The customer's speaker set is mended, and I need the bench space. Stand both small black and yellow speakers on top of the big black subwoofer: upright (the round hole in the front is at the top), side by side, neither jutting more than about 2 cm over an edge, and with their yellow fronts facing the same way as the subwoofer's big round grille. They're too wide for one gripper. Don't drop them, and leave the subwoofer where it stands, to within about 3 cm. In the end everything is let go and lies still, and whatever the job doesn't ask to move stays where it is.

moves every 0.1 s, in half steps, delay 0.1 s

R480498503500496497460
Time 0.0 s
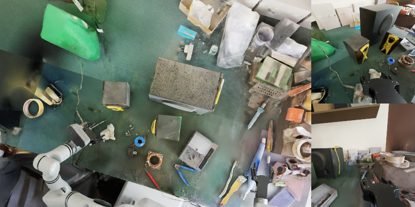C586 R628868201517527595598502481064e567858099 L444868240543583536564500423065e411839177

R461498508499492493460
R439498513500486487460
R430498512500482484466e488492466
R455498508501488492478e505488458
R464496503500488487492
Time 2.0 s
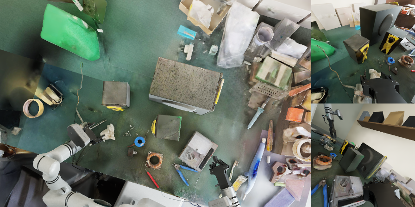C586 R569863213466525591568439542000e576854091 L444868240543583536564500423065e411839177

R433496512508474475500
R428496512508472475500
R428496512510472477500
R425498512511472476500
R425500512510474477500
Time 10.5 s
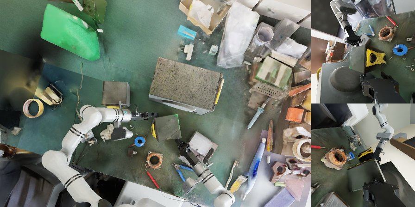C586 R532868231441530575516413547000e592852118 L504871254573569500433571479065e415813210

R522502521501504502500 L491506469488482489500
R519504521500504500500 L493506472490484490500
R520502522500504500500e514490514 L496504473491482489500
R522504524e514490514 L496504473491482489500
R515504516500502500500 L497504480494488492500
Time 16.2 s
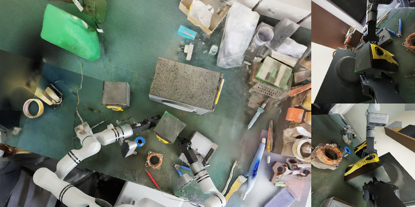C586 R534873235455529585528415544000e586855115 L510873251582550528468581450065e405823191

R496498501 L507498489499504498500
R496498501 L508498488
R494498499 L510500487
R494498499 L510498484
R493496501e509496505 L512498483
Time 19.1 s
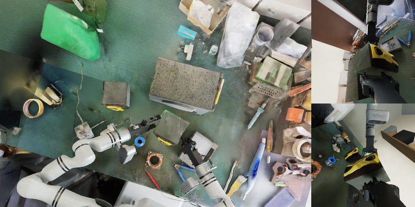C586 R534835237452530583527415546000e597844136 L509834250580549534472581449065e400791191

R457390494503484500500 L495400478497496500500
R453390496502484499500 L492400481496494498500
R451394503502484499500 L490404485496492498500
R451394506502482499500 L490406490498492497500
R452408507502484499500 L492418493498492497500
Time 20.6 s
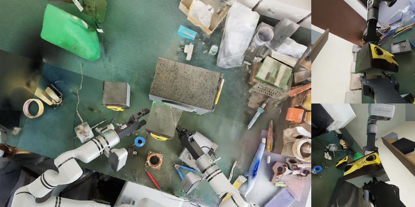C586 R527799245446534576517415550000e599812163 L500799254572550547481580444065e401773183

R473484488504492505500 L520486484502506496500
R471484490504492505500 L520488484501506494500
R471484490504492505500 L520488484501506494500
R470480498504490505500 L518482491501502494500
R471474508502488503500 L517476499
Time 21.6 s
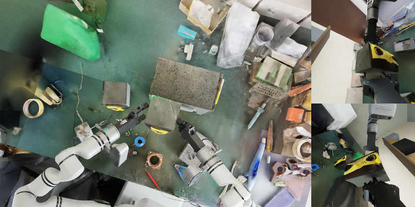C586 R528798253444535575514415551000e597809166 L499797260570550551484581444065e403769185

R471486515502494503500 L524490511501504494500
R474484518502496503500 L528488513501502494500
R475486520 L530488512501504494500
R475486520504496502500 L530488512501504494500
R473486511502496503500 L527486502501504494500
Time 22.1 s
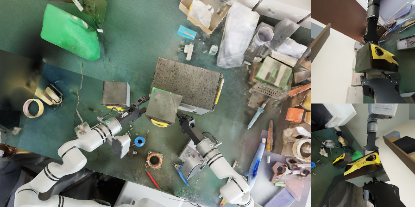C586 R528799259446537576514415551000e594807168 L500799267569550552485581443065e406765187

R473484511502496503500 L528486503501506494500
R473486517503496500500 L530488509501506494500
R473486521504498502500 L532488511501506494500
R475486520504498502500 L533486509501506494500
R475488520 L535486508501506494500
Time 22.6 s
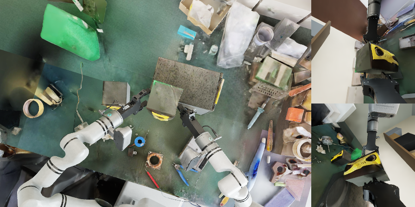C586 R529801265450539577513415552000e592805170 L501801273569550552485580442065e410762190

R473486521504498502500 L535484508501506494500
R472484512 L533482499502508496500
R470486514502496503500 L533484499501508494500
R471486518502496503500 L532488505499508493500
R468486521502498503500 L533490509501506494500
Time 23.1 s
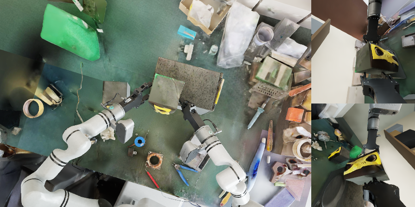C586 R531802272453540579513415551000e589802172 L502802280569550552485580443065e412764196

R468486521504498502500 L533490509501506494500
R467486519504496502500 L533490509501508494500
R465486520502496503500 L535490508499508493500
R465484510502496503500 L532488498499508493500
R463484509502494503500 L530486496499508493500
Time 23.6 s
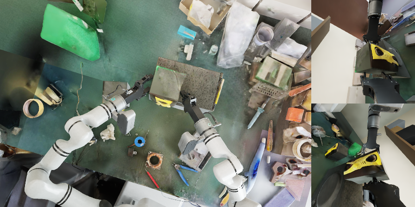C586 R532803278457542580513415551000e585800174 L504803286569550552485581443065e413769203

R463484512504494505500 L532488498499506493500
R460484514502496506500 L531490501501506494500
R459482512504494505500 L530488502501508494500
R459482510504494505500 L530486499499508493500
R459482507502494506500 L532488495499506493500
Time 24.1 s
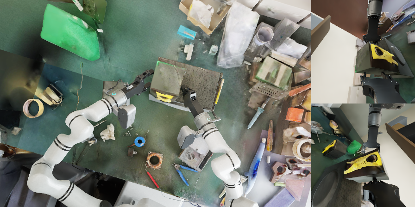C586 R533804284460543581512415551000e581797175 L504804291570549552485581443065e415772207

R458482505504494505500 L531488493499506493500
R457480504505494506500 L531488493499508493500
R456482502505492506500 L529488492498508494500
R456484502502492506500 L530488489498508494500
R456484502502492506500 L530488489501508494500
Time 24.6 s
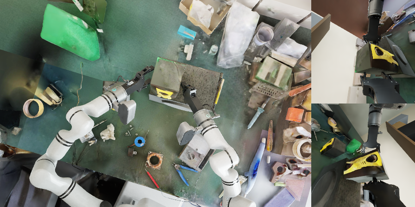C586 R533805287462544581512415551000e578796176 L504805294570549552485581443065e416774209

R456482499503492507500 L530488489501506494500
R456480499503492507500 L530486486499506493500
R456478499503492507500 L530486486499508493500
R456478499503492507500 L530486486499508493500
R455480498505492509500 L532486485499506493500
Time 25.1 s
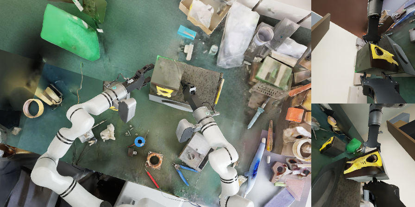C586 R533806289462544581512415551000e577795176 L504806296570549552485581443065e417775210

R456478497505492509500 L530484483499506493500
R458482495503492507500 L531486481498508494500
R458484495502494509500 L531488481498508494500
R458486495502494509500 L531490481498508494500
R458486495502492506500 L531490481499508493500
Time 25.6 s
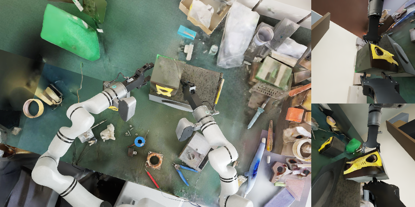C586 R533807289462544582513415551000e576795177 L504807297569550552485581443065e417776211

R458486495504492505500 L532490482499508493500
R457484494503492507500 L531492481498508494500
R457486494503492507500 L531492481498508494500
R458486492502492506500 L531492481498508494500
R458486492502492506500 L529492479498508494500
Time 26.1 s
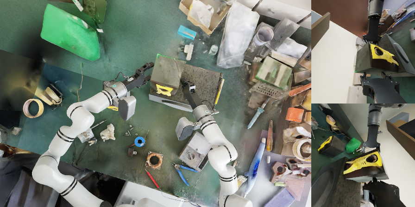C586 R533807290462543582513415551000e576795177 L504807297570549552485581443065e417777211

R457486491502492506500 L531490478498506494500
R457486491502492506500 L531490478498506494500
R457486491502492506500 L528492478499508496500
R457486491502492506500 L528492478498508494500
R457486491502492506500 L528490478498508494500
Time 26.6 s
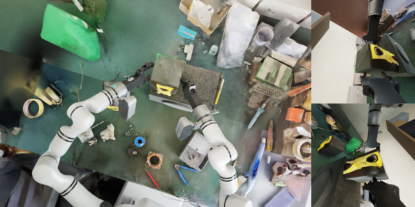C586 R533807290462543582513415551000e576795177 L504807297570549552485581443065e418777211

R457486491502492506500 L530490476498508494500
R457486491502492506500 L530490476498508494500
R465490492501492504500 L522494483498506497500
R475494494501494504500 L516498488498504497500
R486496496499496506500 L509500493499502498500
R496498495498498504500 L500500497
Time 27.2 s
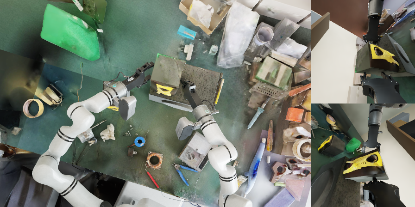C586 R533807290461543582512415551000e576796176 L504807297570549552485581443065e417777211

R505498493 L492502499
R515498493 L483502504499500498500
R513490484 L479494493
R506482475 L482486481
R501472463 L481474467
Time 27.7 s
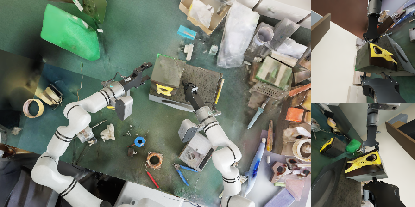C586 R534805287460542581514415551000e580796175 L502806296571549551486581443065e415776209

R503472456 L474470462
R506466449 L469464455
R505462445 L467464452
R507464451 L468470457
R506470457 L470478463
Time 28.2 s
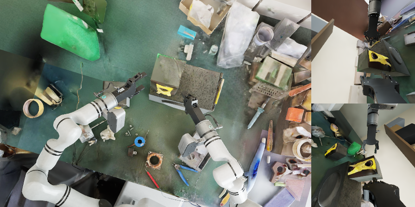C586 R533797274460543581513415551000e586796173 L496796285571548551486581444065e411769199

R505484478 L481492479
R505494493 L491504495
L497504500
hold
hold
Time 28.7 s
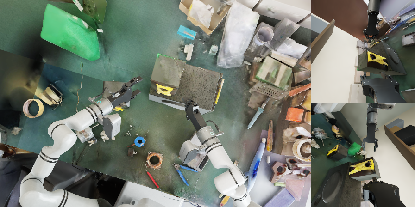C586 R534795271460543581513415551000e589795172 L494795282571549551486581443065e409767195

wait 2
L496510498e497502500
L483536498497500505500e490520503
L463570502491498507500e479544509
L442602501488498507500e469568507
L420622500488494507500e461586496
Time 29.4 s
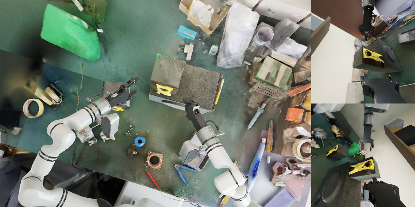C586 R534795271460543581513415551000e589795172 L485810282567555550482577439065e405776194

L398630497486488508500e458598482
L378632495486480508500e460606466
L360628491488474507500e463606450
L349622485489470509500e470600437
L349610477489468509500e479588432
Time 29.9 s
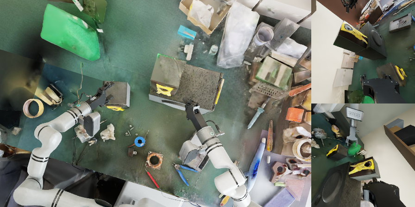C586 R534795271460543581513415551000e589795172 L456837281554564555487571431065e398796187

L365592472491470507500e489574435
L391570472494474505500e493554444
L431542478495482504500e498532463
L471518490498492501500e500514484
L496504498
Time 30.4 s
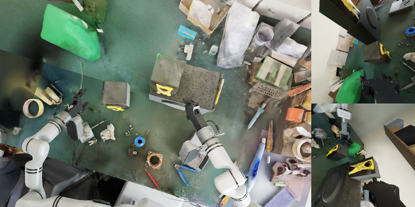C586 R534795271460543581513415551000e589795172 L433851276540569560496567426065e395809176

hold
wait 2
R499504496 L502510503
R498508488 L507522505
R502510486 L508528507
R503512488 L511526507
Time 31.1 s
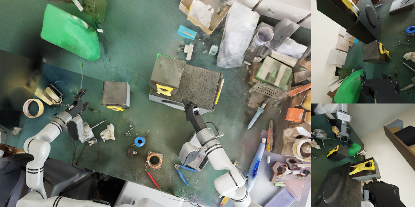C586 R534796269459542581513415551000e590797171 L434856276540569560496567426065e396811176

R503512488 L509526508
R503510490 L508522507
R500514490498498501500 L508522507
R497518487 L508526507
R495518484497498502500 L508528507
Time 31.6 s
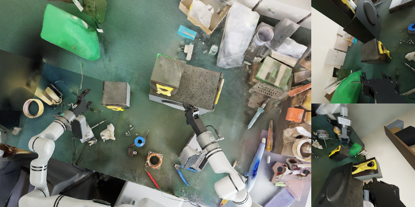C586 R534799265459543580514416552000e592800170 L436862278540569560496567426065e397815176

R493518485498496501500 L509526508
R494520487498496501500 L509526508
R493518485498498504500 L509528508
R492516483 L509528508
R494514487498498501500 L508522507
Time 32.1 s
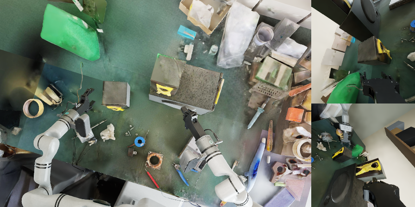C586 R532802261456543579514416553000e594804169 L438869279540569560496567426065e399819177

R494518492498496501500 L508522507
R491520495 L509524508
R488520494498498504500 L510526510
R488520494 L512526511
R489520496498498501500 L512526511
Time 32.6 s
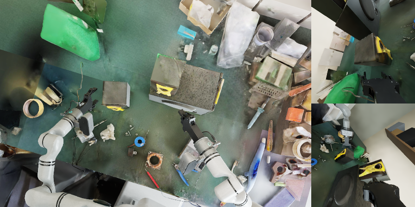C586 R530806260454543578515417554000e594807168 L440875281540569560496567426065e400823179

R488520494498496501500 L512526508
R488518494 L512526508
R487520493500496503500 L512526508
R485522494 L513520510
R486526496497498502500 L515516509
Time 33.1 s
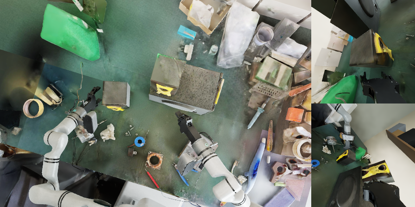C586 R528811258451543576514418555000e594811167 L443881283540569560496567426065e403826180

R482526497 L513514507
R482526497500498503500 L513514507
R483528495500496503500 L513514507
R485524497 L513514507
R485524497 L511508504
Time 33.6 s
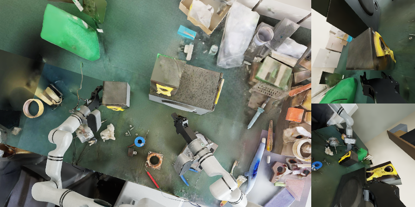C586 R524817257449543574515419557000e593816166 L446885284540569561496567426065e404829182

R483526495498498501500 L511502501500502500500
R483528495 L513500500
R483526495500498503500 L514500499
R482526497 L513500497500502500500
R485524497 L516500498500504500500
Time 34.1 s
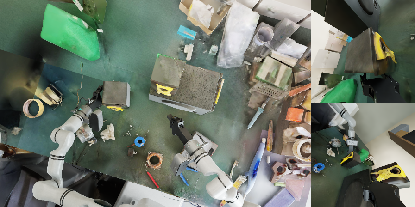C586 R520824256447543573515420558000e592821165 L448885284540569561495568426065e405829183

R483524495 L519500495497506500500
R483524495498498501500 L522500493498506501500
R483526495 L522500493500506500500
R485526497 L522500493500506500500
R485528497 L521500494497506500500
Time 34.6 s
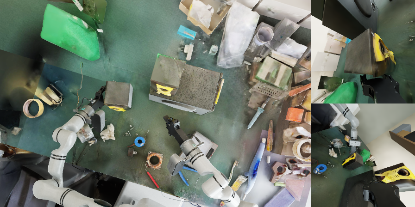C586 R517830255446543573515420558000e590825164 L451885284541569559492568427065e405829183

R483524495 L522500493497506500500
R482524497 L521500491500506500500
R483524498 L521500491500506500500
R483526498 L521502491500506500500
R483526498500500503500 L521502491498506501500
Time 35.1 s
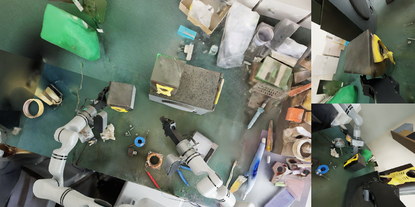C586 R513837254446543573515420558000e587830162 L454885282543570558488568427065e405829184

R482526497 L524502491498508501500
R485524497 L522502493498506501500
R484524500e502504496 L519500492499506498500
R483524501e503500498 L519500492
R487524503 L519500492497504500500
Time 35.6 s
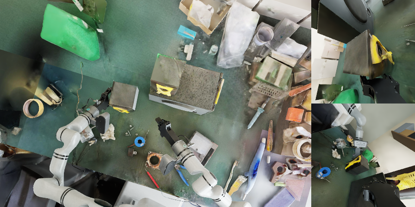C586 R508843253446543572516421559000e586833161 L457885282544570556485567428065e406829185

R487524503 L521500491498506501500
R484528502 L521500491500506500500
R486526501 L518500493500506500500
R484526502e503498500 L515502493
R484526505e502494503 L515502493
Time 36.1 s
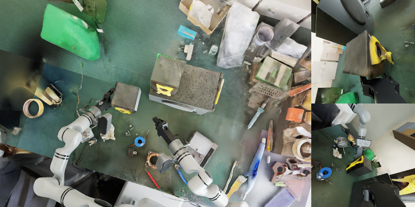C586 R505850253445543572516421559000e584835160 L460885281545570555482568429065e406829185

R489524509 L515502493
R488522507 L515502493497504500500
R483526504 L517502492
R484526505e498496504 L515500493
R484526505e501492507 L503498495502502499500
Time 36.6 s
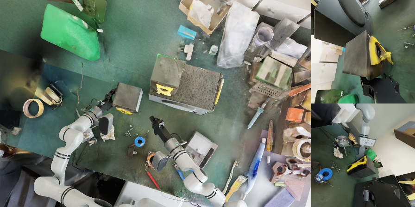C586 R501856255446543572517421559000e582836160 L461885280545571554481567429065e406829185

R486520508 L496494495506502498500
R488522510 L492494496507502497500
R482526507 L489494499505500496500
R482526507 L486494498505498496500
R482524507e495490509 L484494500506498498500
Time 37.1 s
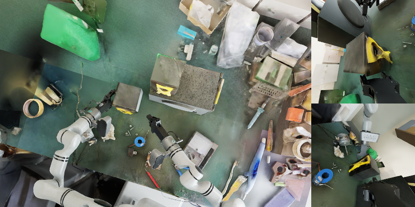C586 R499861257446543573516421559000e581836161 L459883280547567557481571432065e405830182

R485520507e500486513 L489488493507500497500
R491512507 L495480491509500495500
R493512508 L496482488507498497500
R490512503 L497484490507498497500
R490510503 L495484491507500497500
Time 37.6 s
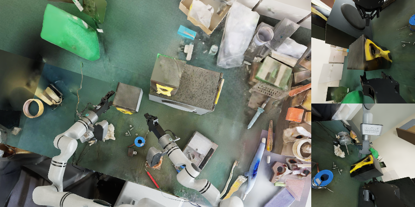C586 R496865258446543573517421559000e579834163 L458879278549562562482576438065e404831176

R490510503e500486510 L495486491506500498500
R491510505e502482512 L497488493506498498500
R495506507 L498488494
R497506505 L496490495504500499500
R496506501 L498492497
